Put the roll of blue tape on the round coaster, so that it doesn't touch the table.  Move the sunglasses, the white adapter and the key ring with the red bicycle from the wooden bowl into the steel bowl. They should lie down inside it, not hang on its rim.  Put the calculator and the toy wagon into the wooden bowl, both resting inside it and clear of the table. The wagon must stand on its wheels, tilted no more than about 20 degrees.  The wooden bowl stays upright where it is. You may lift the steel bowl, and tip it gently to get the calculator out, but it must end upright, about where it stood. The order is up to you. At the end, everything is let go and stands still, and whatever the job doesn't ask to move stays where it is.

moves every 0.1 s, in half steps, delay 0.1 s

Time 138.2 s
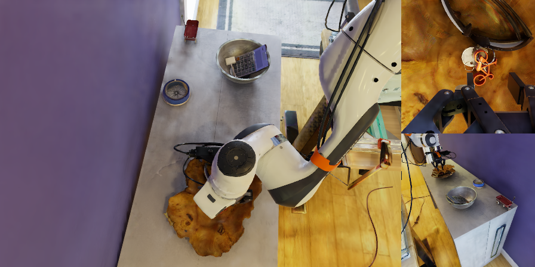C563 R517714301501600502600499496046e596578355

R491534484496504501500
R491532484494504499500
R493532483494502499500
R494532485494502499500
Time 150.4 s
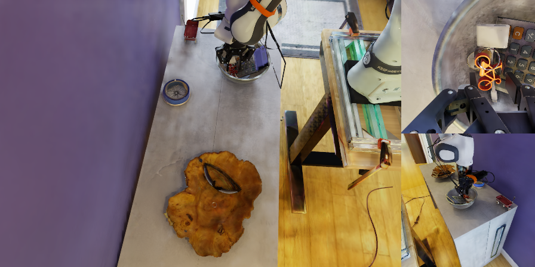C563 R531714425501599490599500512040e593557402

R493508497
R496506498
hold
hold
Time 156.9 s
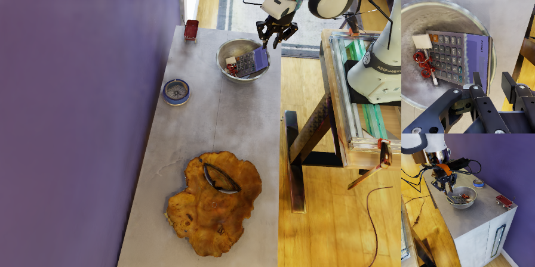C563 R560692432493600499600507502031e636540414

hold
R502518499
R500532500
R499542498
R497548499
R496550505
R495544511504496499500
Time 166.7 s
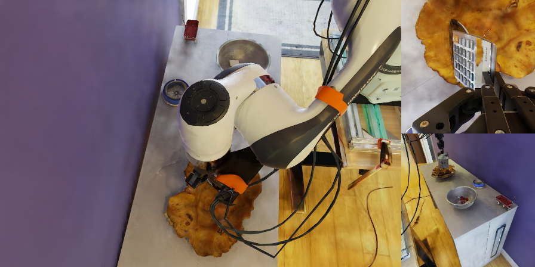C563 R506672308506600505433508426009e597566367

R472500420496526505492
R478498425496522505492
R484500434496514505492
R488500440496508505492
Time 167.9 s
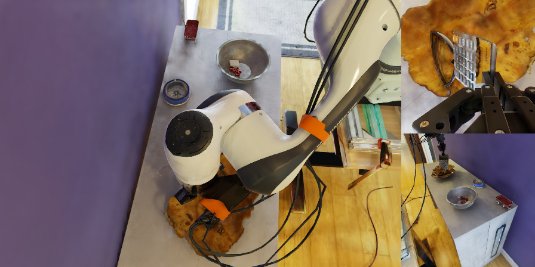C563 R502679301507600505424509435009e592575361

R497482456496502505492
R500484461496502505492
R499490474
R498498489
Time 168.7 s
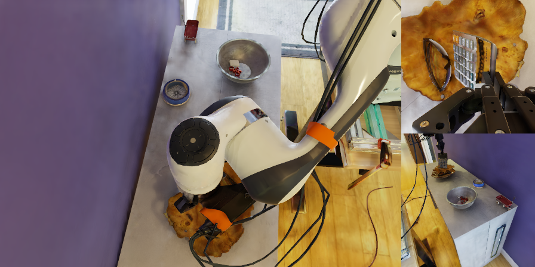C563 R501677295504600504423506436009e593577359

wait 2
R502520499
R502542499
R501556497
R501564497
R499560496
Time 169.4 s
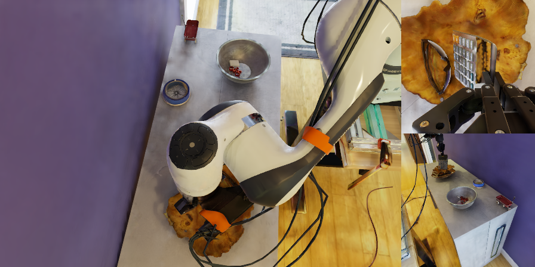C563 R501683295505600504423506437009e592579358

R498554494
R489542488
R481532479
R471528472
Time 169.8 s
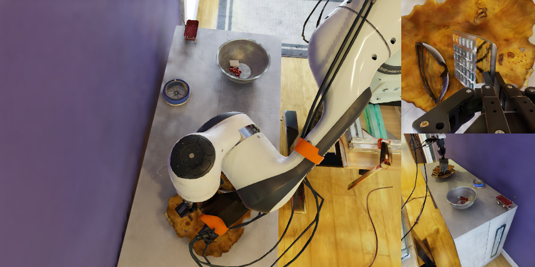C563 R501690295505600504423507437009e591583356

R466526468
R464532472
R458540471
R458548471
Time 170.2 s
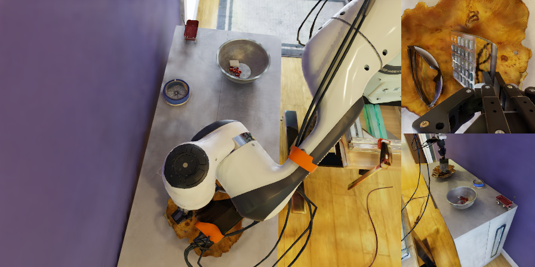C563 R499691291505600504423507436009e589588355

R459552472
R464550476
R468550481
R473548485
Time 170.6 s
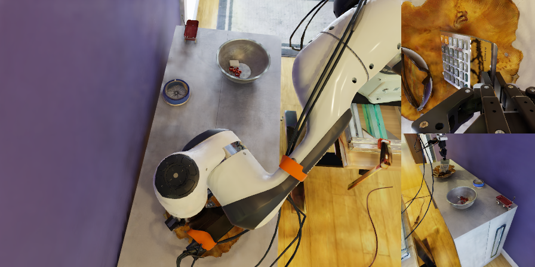C563 R495694288505600504423506436010e586596354

R477546487
R478544489
R483538492
R483536492
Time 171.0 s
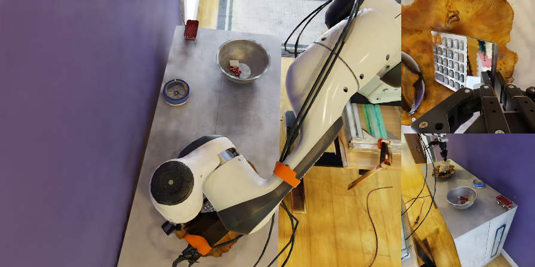C563 R493697287505600504424506436011e584602353

R484536494
R487532495
R488528496
R492524498498502501523
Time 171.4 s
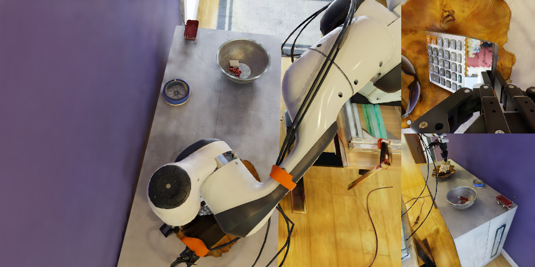C563 R492699286505600504424506436012e583606353

R493520500499502498523
R493518500499502498523e492522503
R494514499497502499513
R499508498
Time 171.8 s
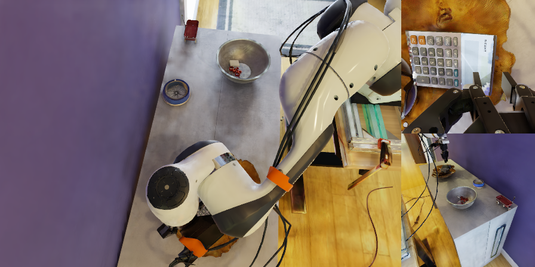C563 R491701286504600503423506436033e583608353

hold
R502496496
R501496497
hold
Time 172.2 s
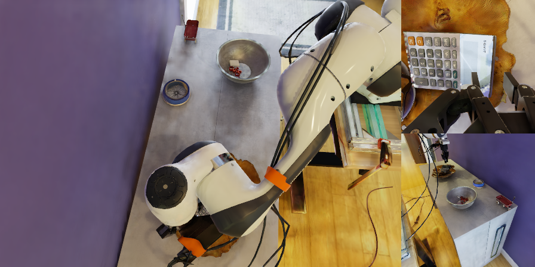C563 R490702286505600503423506436035e582609353

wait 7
R501474502504496502500
R501450502505494504500
R514434517506488508500
R530424533510484510500
R552444559512482511492
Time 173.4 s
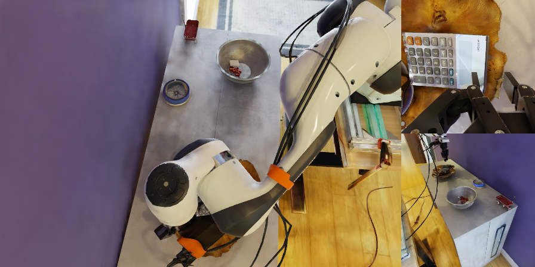C563 R489697284502600501424502436035e584605353

R573464578514482510492
R587482595515482507494
R596494604515482507500
R598498607515482507500
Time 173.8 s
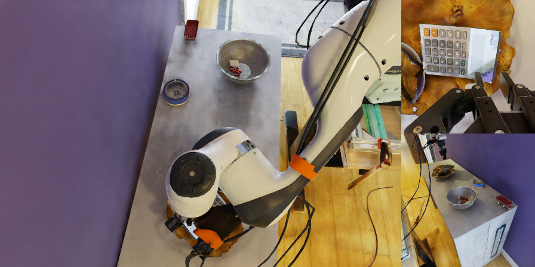C563 R495692290496600504427500432027e590588354

R597496606513480508500
R594490603510480508500
R592488599508480509500
R591486598508480509500
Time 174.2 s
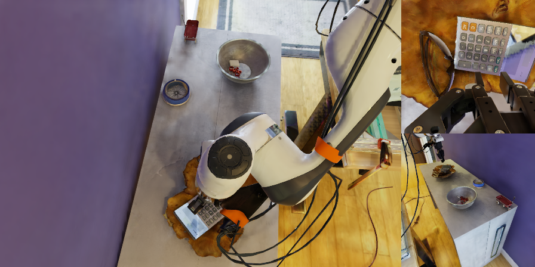C563 R508694303492599509431500427026e599572358

R585486592508480509500
R566484571507484507500
R555490562507486507500
R543494553506486508500
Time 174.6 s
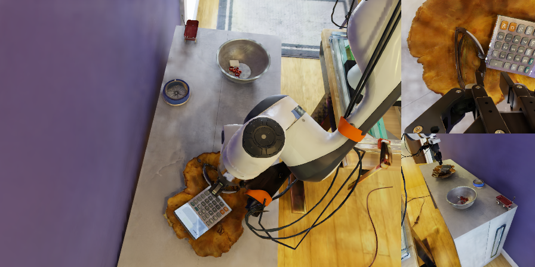C563 R518694312488599510435501424026e605563362

R534500547506488508500
R529500543505490507500
R521496534505492507500
R513498525503494505500
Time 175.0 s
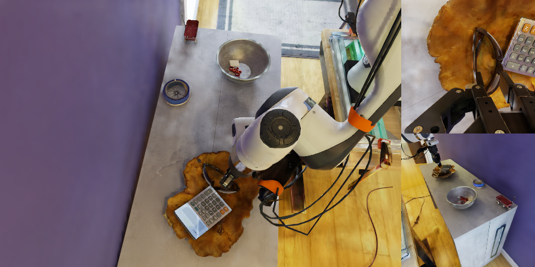C563 R522695317486598511438500421026e608560364

R505500518503496505500
R501502516503496505500
R499506516503496505500
R496508515503496505500
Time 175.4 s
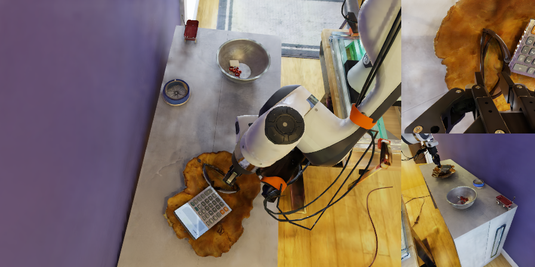C563 R524697319486598511439500421026e608559364

R495506513503496505500
R492502510505496504500
R490500507505496504500
R489498505505496504500
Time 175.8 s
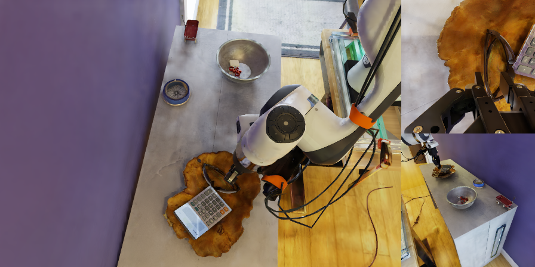C563 R524698320486598511439500421026e608559364

R489498505505496504500
R489498505505496504500
R491498504
R494498502
R496500501
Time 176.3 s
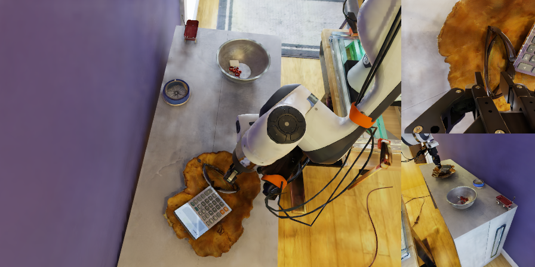C563 R524698321484598512440500420026e608559364

hold
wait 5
R498500497
hold
hold
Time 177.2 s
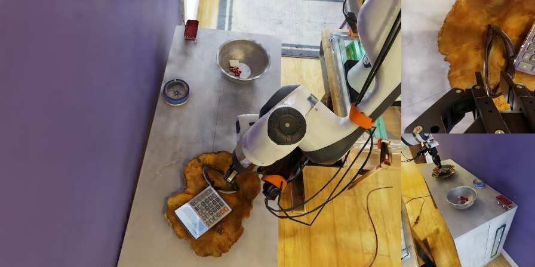C563 R523698321484598513440501420026e608559364

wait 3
R497520502499496498500
R492538506499492498500
R487554506497488499500
R482562505497484499500
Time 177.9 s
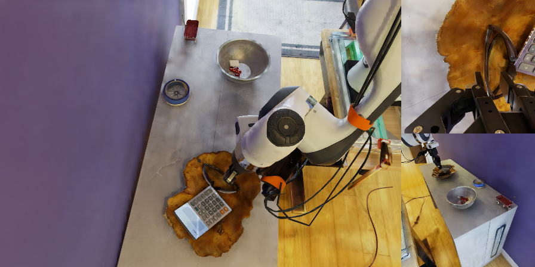C563 R523701322483598513441501419026e607561363

R482558505497484499500
R484552501497486499500
R486542500497488499500
R489534498496490498500
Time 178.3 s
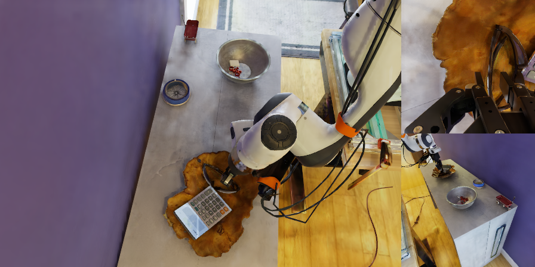C563 R521709323482598512445501416026e604566360

R491526497496492498500
R491520497496494498500
R491520497496494498500
R493520497496494498500
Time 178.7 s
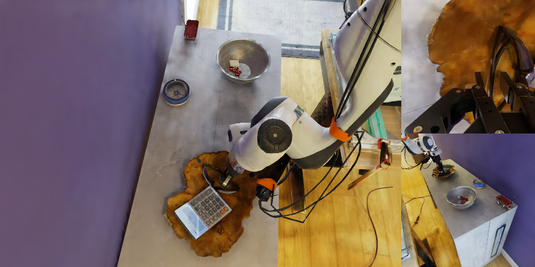C563 R520713323482598512446501416026e602568359

R493518497496496498500
R494516499
R495516496496496498500
R495512496496496498500
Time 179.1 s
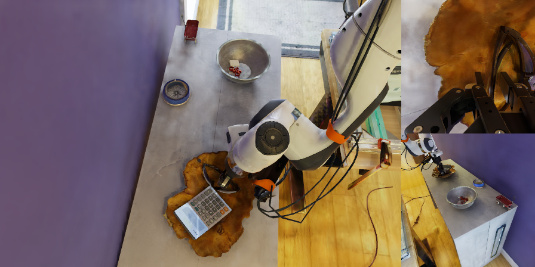C563 R520715324482598513446501416026e601570358

R497508495496496498500
R497504495496496498500
R498502497496496498500
R499502496496496498474
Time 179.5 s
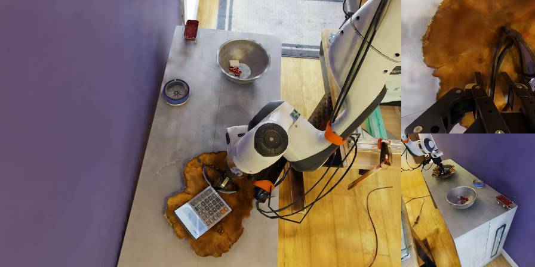C563 R519716323482598513446501416026e600570358

R501502497496496498474
R499502498496496498478
R499500498496498498488
hold
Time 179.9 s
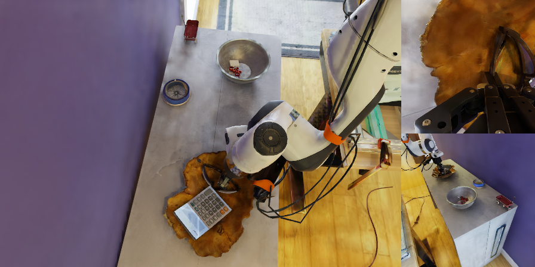C563 R519716323482598512448501415003e600570358

hold
hold
hold
hold
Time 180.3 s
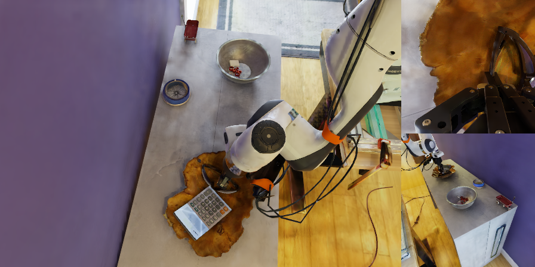C563 R519716323483598511448500415003e599570359

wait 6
R505480504
R507462510
R508430512
R510404515
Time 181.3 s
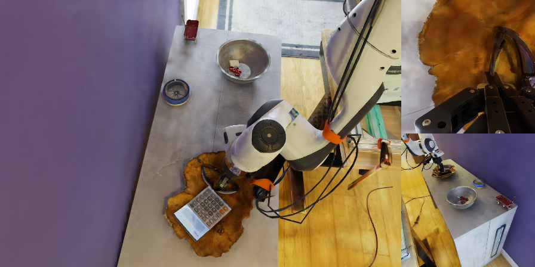C563 R518714322482598509448499415002e600568360

R515382526
R519372535
R526390552505490497498
R531414566508480497498
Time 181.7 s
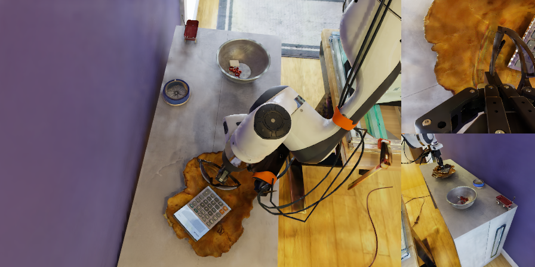C563 R517700322482598508448498415002e604562365

R533444584509466496498
R534466596508456494498
R534480606508450494498
R531486609507446495498
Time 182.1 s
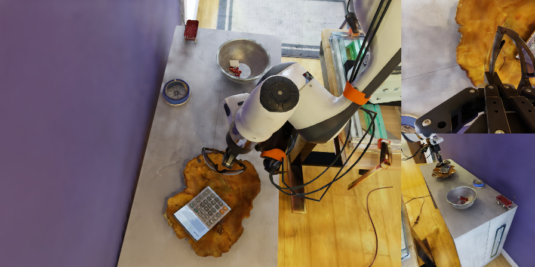C563 R519691331483598508462501407002e609554373

R533490608505444497498
R536490606504444495498
R537490603504444495498
R536488602502444496498
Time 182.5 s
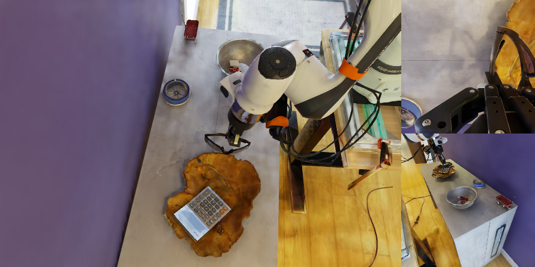C563 R522691346485599506489504401002e610550381

R536488599502444496498
R536490599502444496498
R537490596502446496498
R537490596499446496498
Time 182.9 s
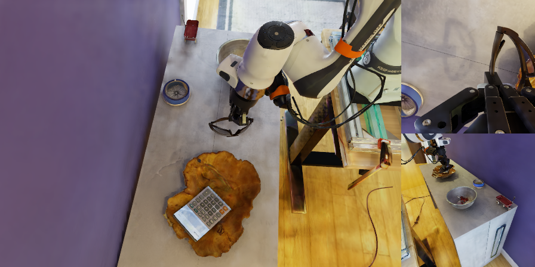C563 R525691362486599503521506402002e612547389

R536490594499446496498
R534490596501446497498
R533490594502446496498
R532490592502446496498
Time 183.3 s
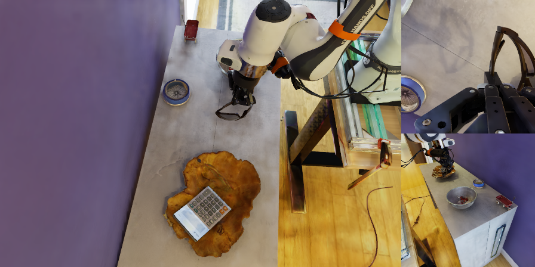C563 R528691375489599501544506411002e614545395

R533490591502446496498
R533490591502446496498
R534490593501446494498
R534490593501446494498
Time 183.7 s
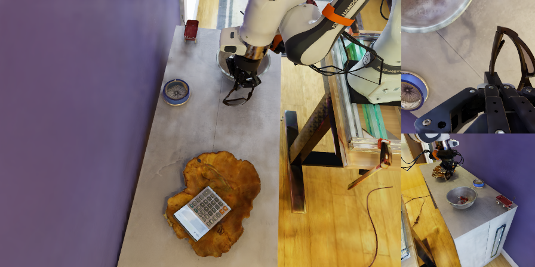C563 R530691389491600499568506426002e616544399

R534490596503446493498
R534488596503446493498
R536490594503446493498
R534490593502446492498
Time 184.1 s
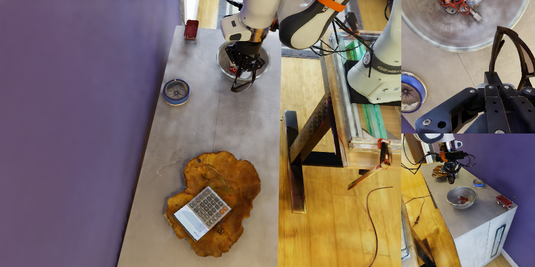C563 R533690403493600499586505448002e618543403

R534490593502446492498
R532490592500446493498
R529492589501448494498
R527492581501452494498
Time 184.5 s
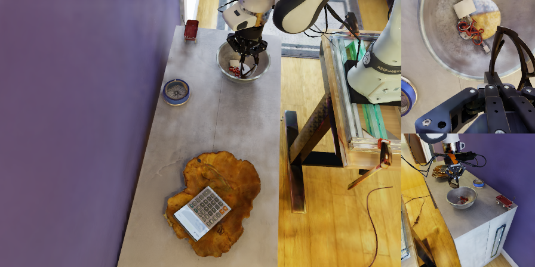C563 R537690417497600499597503475002e619543406

R522494560501464494498
R517500549501470494498
R513506540501474494498
R510510536502478496498
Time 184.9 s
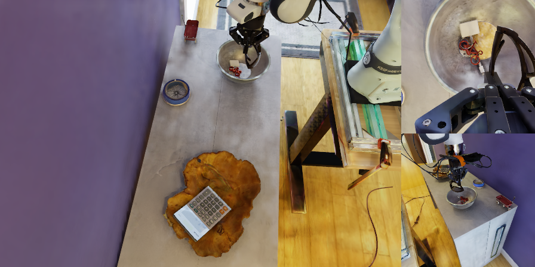C563 R539691427499600499600501496002e619543408

R508514533502484496498
R506518527502492496498
R503522522
R500524517
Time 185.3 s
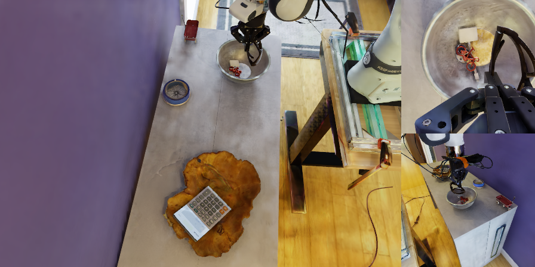C563 R541692429500600499600500502002e618543409

R495524518
R494526519
R492522517
R491516516
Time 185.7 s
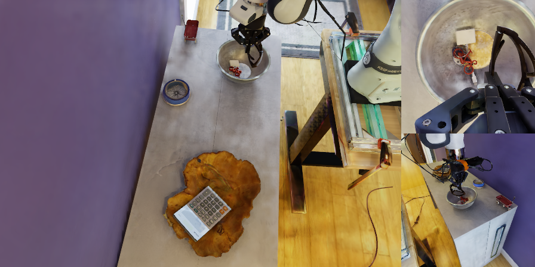C563 R542695430501600499600499503002e616544408

R493510515
R492506513
R492504513
R492504513
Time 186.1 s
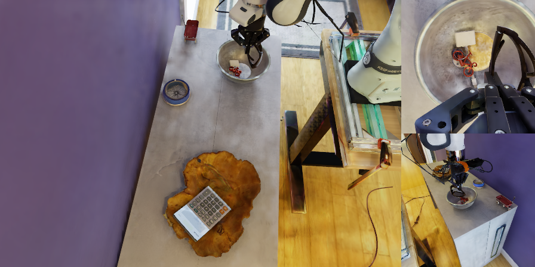C563 R542696430501600499600499503002e615544408

R493504512
R496504508
R498504504
hold
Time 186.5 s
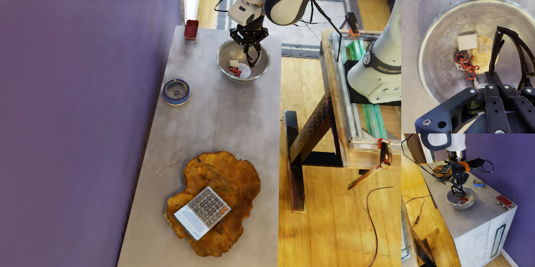C563 R541696432501600500600499502002e614545408

hold
hold
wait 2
R502520499
R502542499
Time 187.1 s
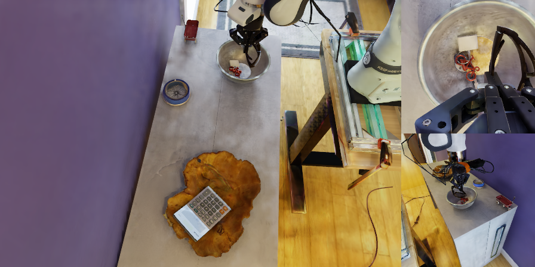C563 R540697432501600500600499502002e613545408

R502562499
R503570498
R502558499
R499550498
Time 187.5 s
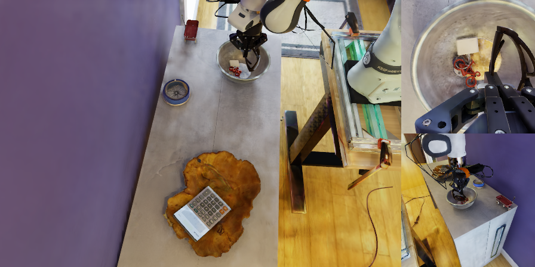C563 R541705432500600500600500502002e606548408

R494540499
R493534497
R495530496
R497528495
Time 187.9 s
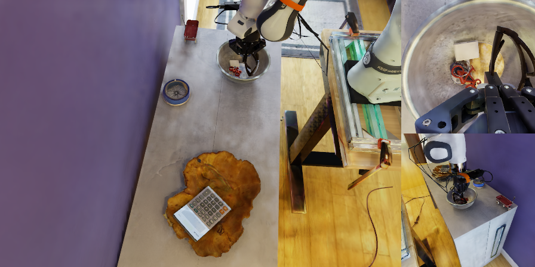C563 R541710432501600500600499502002e601551408

R497526495
R497524495
R497522495
R497520495
